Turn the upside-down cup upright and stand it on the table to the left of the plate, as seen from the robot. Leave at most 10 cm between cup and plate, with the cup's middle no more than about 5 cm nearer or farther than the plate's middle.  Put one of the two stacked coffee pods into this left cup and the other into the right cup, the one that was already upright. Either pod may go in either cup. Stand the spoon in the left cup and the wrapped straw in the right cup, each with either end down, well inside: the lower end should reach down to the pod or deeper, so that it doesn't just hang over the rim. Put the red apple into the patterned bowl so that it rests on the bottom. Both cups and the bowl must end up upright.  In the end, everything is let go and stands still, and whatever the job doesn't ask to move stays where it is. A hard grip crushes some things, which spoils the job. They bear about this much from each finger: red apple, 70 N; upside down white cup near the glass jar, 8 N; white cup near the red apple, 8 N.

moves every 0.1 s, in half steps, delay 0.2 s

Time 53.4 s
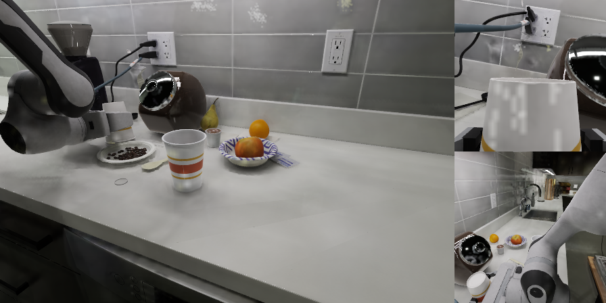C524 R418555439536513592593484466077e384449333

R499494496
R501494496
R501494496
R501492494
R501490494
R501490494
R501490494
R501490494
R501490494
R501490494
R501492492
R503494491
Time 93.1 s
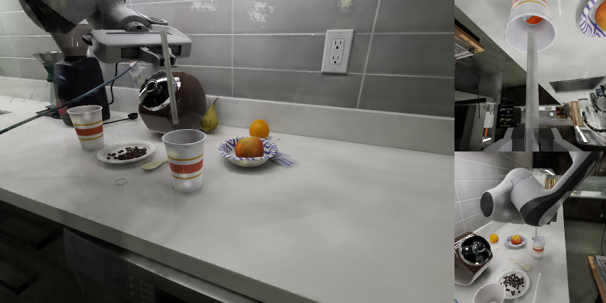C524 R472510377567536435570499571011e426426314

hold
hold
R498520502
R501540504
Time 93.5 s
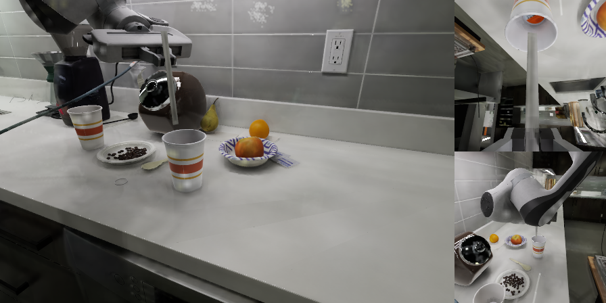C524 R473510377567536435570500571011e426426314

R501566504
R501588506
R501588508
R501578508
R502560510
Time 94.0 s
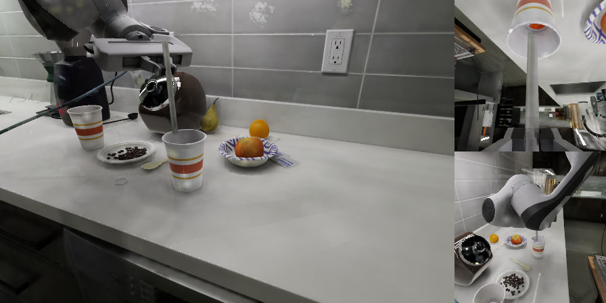C524 R472515377566536434570502572011e427427316

R502546512
R502536512
R502534512
R504534511
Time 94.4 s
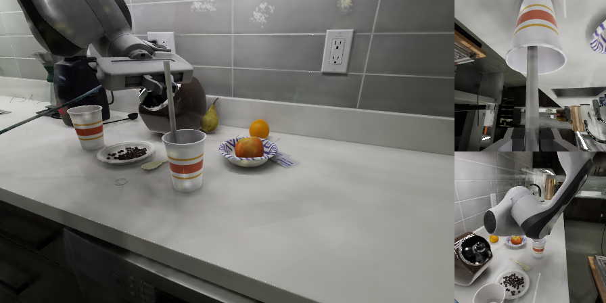C524 R472523376566536433570503571011e429430320

R504538511
R504542511
R506544511
R506550509
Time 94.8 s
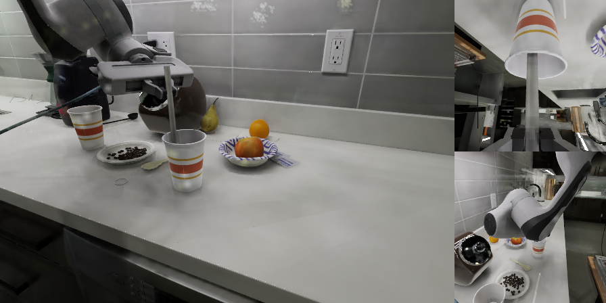C524 R472526376565536434571503571011e429431321

R508554509
R508556509
R510556508
R508544509
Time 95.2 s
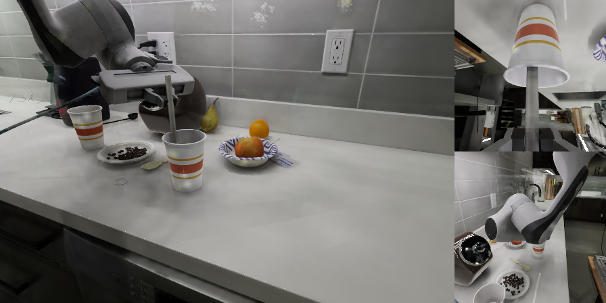C524 R472530376565536433571503571011e430432322

R508532511
R508522513503498495500
R509518515505498495500
R509516515505498495500
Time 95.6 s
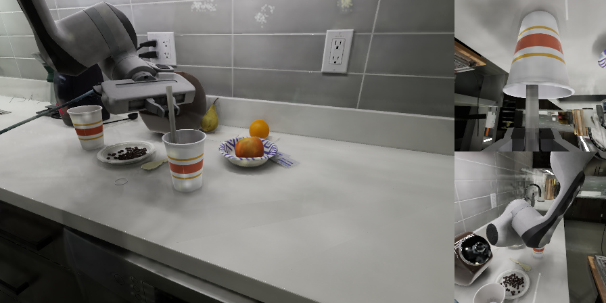C524 R472534375564536433571503570011e431434325

R508516513
R506512511
R504508510
R503504506
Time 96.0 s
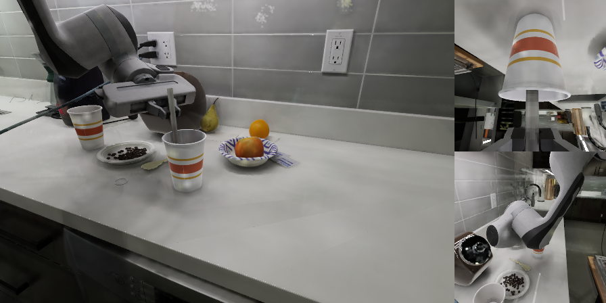C524 R473536376565537434571501571011e432434325

hold
hold
R500496498
R500496498
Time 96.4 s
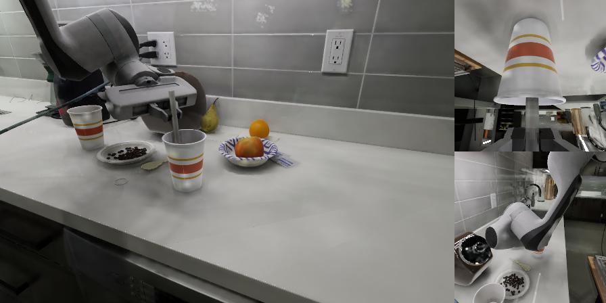C524 R473537377566537434571500571011e432436326

R500496498
R500496498
R500496498
R500496498
R500496498
R500496498
R500496498
R500496498
R500496498
R500496498
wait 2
R500498498500500500527
R500498498500500500527
R500498498500500500515
hold
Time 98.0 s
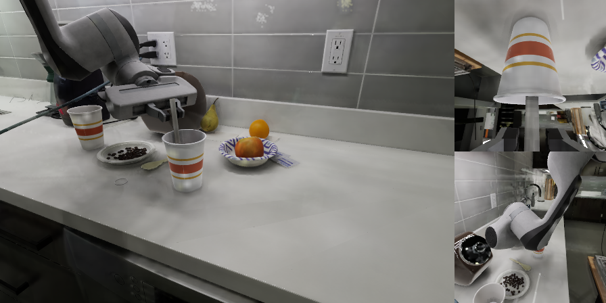C524 R473537377566536434571500570031e432436326

hold
hold
hold
hold
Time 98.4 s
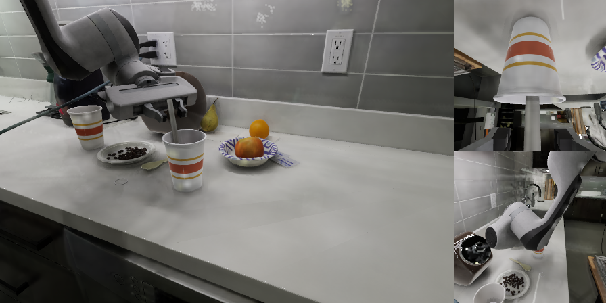C524 R474537377566536434571500570036e432435326

R488486510
R477472520
R466464536501502516500
R457462546501506532500
R458478552497502567500
R464494553494498596500
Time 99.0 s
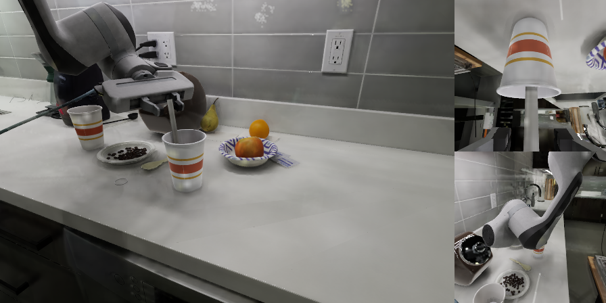C524 R471533380566537435570501571036e432435326

R483514554493478613507
R499526553494462619507
R508534547495444612505
R507538541496432608500
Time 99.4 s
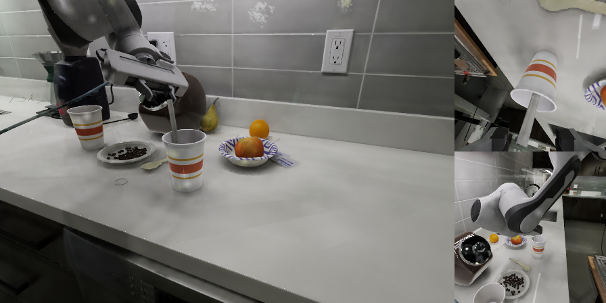C524 R466531388548560436557534575041e434433323

R502540536495418598500
R499540531495410590500
R496546525494402580500
R494552521493398574500
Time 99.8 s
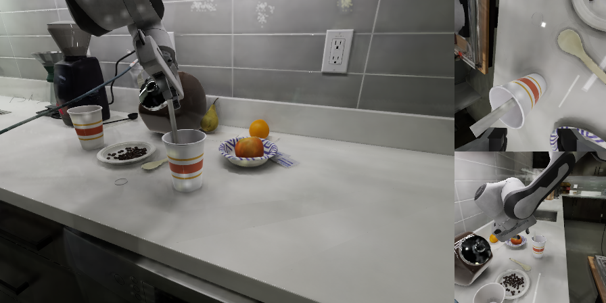C524 R470535394533579447502555583042e440433319

R490568524498396571500
R491582528502394571500
R489606532519424564500
R490626534531456562500
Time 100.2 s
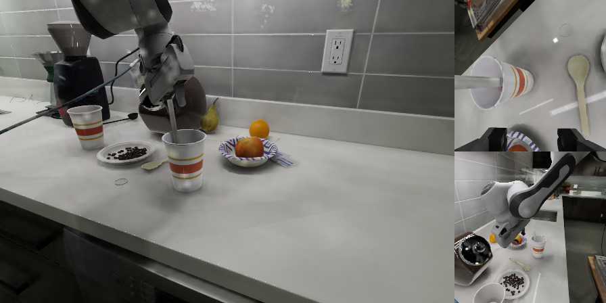C524 R471540398527588460439547564042e445433317

R487626531537492550500e569548510
R486616527536516543500e563550513
R486592523528530532500
R485572519522536523500
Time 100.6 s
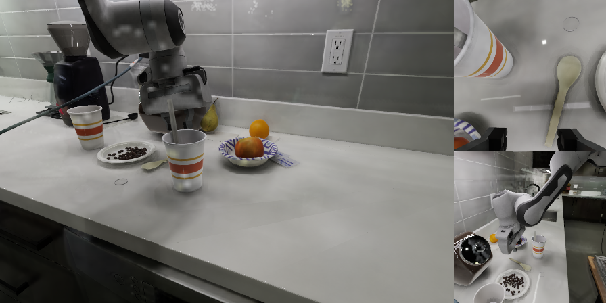C524 R471554402511597479416520551042e452436315

R487554517517536517500
R486546515515536514500
R488540512510532512500
R492538510508530511500
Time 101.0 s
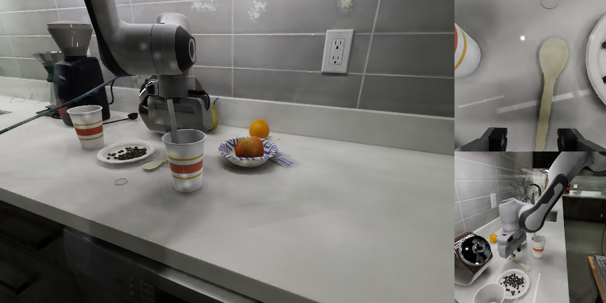C524 R470563404500599488421507561042e457440316

R493532507506522509500
R495528507505516507500
R493524505503512508500
R493522505503510508500
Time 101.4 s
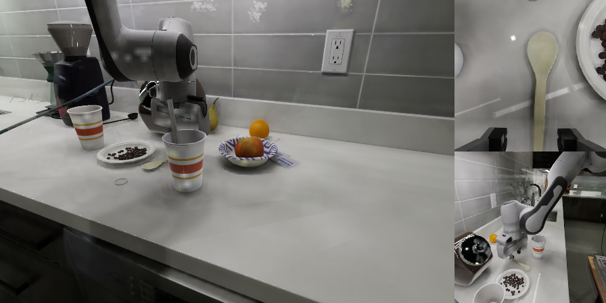C524 R469565405497600492428503570042e458441317

R493522505503510508500
R493522505503510508500
R495520505501508506500
R497516505501504504500
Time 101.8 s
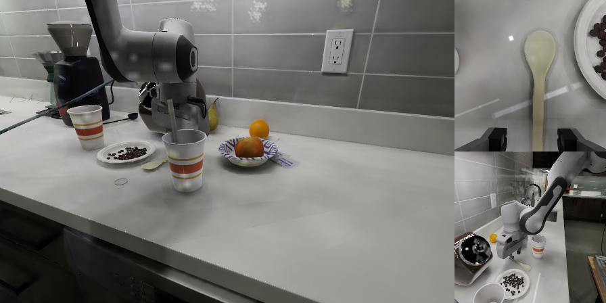C524 R469566405496600493430502571042e459441317

R499508504
R499502506
R501496506
R501494506
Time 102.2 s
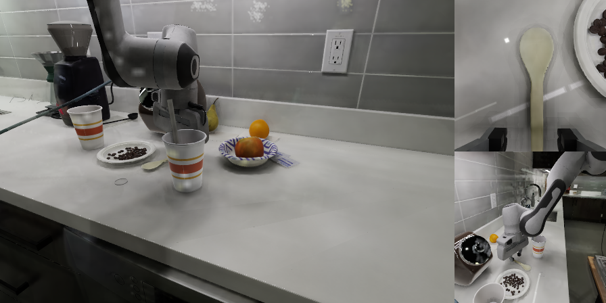C524 R469569405492600494432499573042e460443317

R501494504
R502496502
hold
R504498497
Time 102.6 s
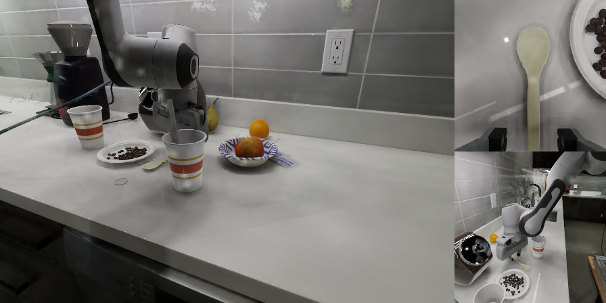C524 R468568406493600494432499573042e460443318

hold
hold
hold
hold
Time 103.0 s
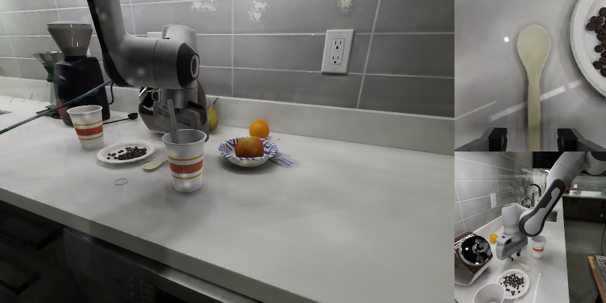C524 R469568406493600494432499573042e460443318

R498504500
R496510503
R497512505
R497516507502498498500
R497520509
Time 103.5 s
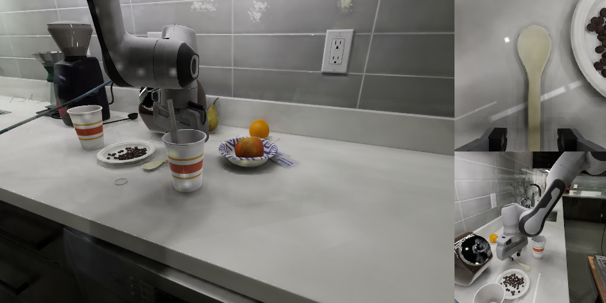C524 R468569406493600494432500573042e460443318

R497522509
R500526510
R502528510
R502528510
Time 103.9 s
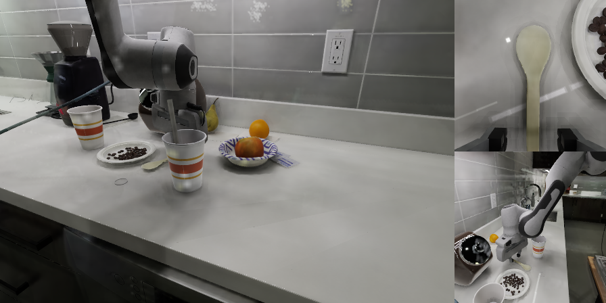C524 R468570405493600493431501573042e459444319

R502528510
R502528510
R504526510
R504524510
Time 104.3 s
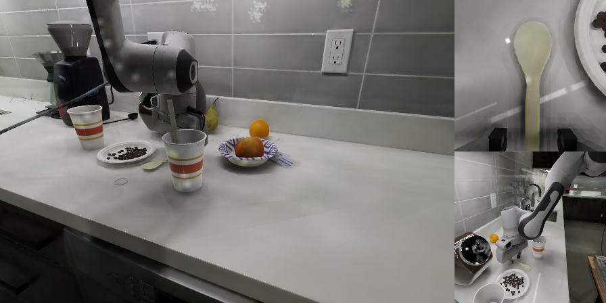C524 R468572405493599493431500573042e460445320

R504524510
R504524510506498497500
R504524510506498497500
R500500500500500500500
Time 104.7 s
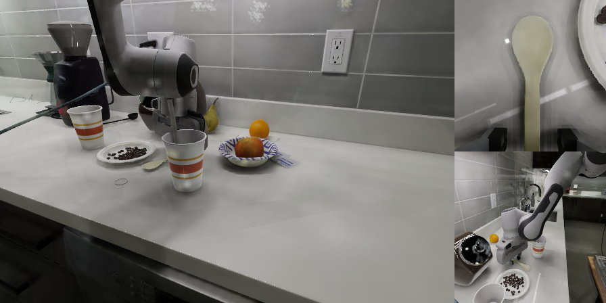C524 R468574405492599493432500573042e460446321

hold
hold
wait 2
R500498500
R502500500500500500495
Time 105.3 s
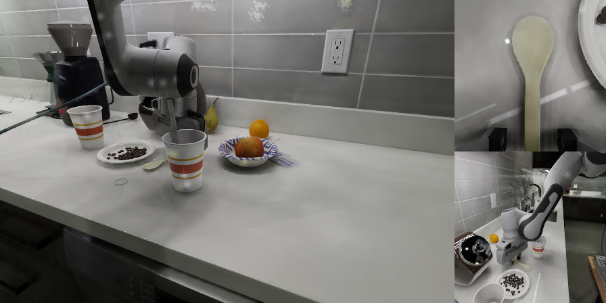C524 R467574405492599492432500573042e460446321

R504500499500500500495
R504502499500500498495
R502504500502498498495
R500504500500498500495
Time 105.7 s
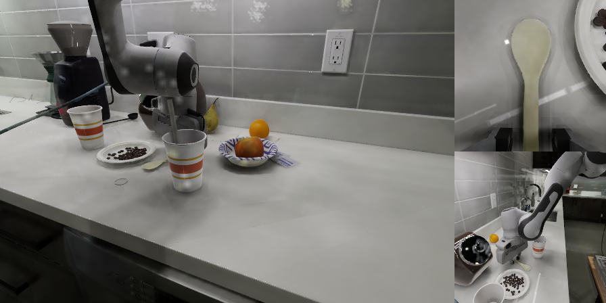C524 R467573405492599492432500573034e460446320

R498504500500500500495
R498502502500500500495
R500502502502500500495
R500500502502500500495
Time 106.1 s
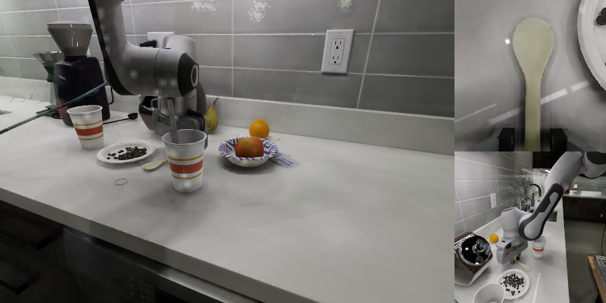C524 R468573405492599492432501573023e461446320

R500500502502500500495
R500500502502500500495
R500500502502500500495
R500500502502500500495
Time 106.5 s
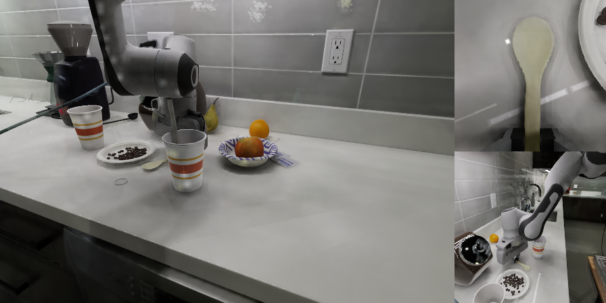C524 R467574405492599492432501573013e461446320

R500500502500500500495
R500500500500500500495
R500500500500500500495
R500478500500500500509
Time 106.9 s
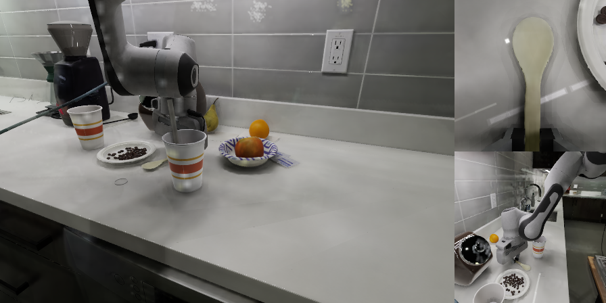C524 R468573405492599493432500573012e461446320

R500454500
R491430497495476483500
R485410493490452465500
R458384491485442438500
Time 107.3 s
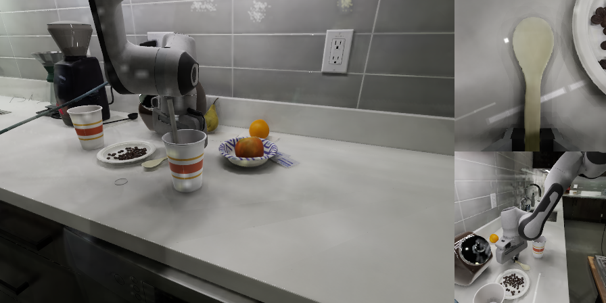C524 R467572407493600494431500572012e460445320

R430366492484444418500
R400352495499466403500
R386342495517486398500
R381340494543494405500
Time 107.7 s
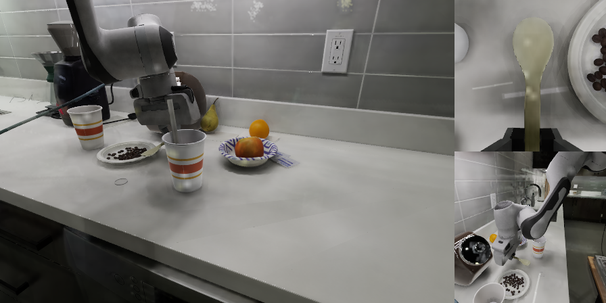C524 R464562409516598491418518554012e453440320

R385344493560492413500
R391352494574480424500
R395360494580470433500
R395372494582458447500
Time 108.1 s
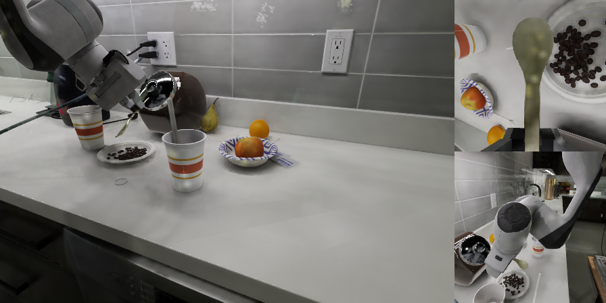C524 R441540416564575515431547556012e429428317

R395380494582448455500
R395394494582440472500
R395404492580436482500
R399428489574436504500
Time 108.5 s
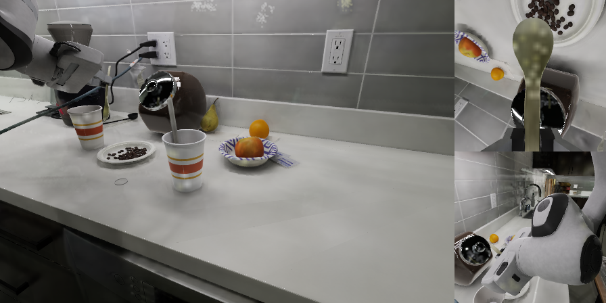C524 R422525420569541560428539557012e418423310

R403446488569436521500
R424466485552448530500
R444480483538460532500
R473480482524480520500
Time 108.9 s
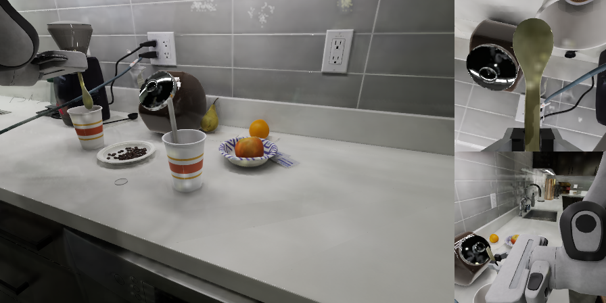C524 R406518423543516589410518541012e414421305

R491478485515492507500
R502476486512500500500
R506476487510502496500
R508478486509502494500
